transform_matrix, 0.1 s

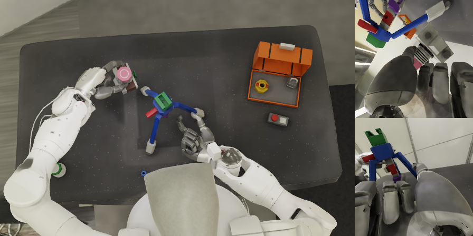R 426 -40 139, 84 30 46, 5 -87 48, 35, tips -49 -75 197, -46 -116 195, -23 -77 97, -4 -81 91, 15 -88 82. L 577 163 177, 13 -82 -55, 99 8 12, 43, tips -47 72 199, -46 127 199, -21 75 100, -1 76 94, 18 83 84. Camera 75 26 1538, 24 -2 -97, -10 -100 0
right matrix: -0.545 0.048 0.837 0.426 0.382 -0.875 0.299 -0.040 0.747 0.483 0.458 0.139; gripper: 0.035; thumb: -0.049 -0.075 0.197; index: -0.046 -0.116 0.195; middle: -0.023 -0.077 0.097; ring: -0.004 -0.081 0.091; little: 0.015 -0.088 0.082
left matrix: 0.060 0.989 0.132 0.577 0.563 0.076 -0.823 0.163 -0.825 0.124 -0.552 0.177; gripper: 0.043; thumb: -0.047 0.072 0.199; index: -0.046 0.127 0.199; middle: -0.021 0.075 0.100; ring: -0.001 0.076 0.094; little: 0.018 0.083 0.084

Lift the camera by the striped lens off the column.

right matrix: -0.544 0.048 0.838 0.426 0.383 -0.874 0.299 -0.040 0.747 0.483 0.457 0.139; gripper: 0.037; thumb: -0.049 -0.076 0.197
left matrix: 0.037 0.988 0.151 0.578 0.559 0.105 -0.823 0.175 -0.828 0.114 -0.548 0.170; gripper: 0.031
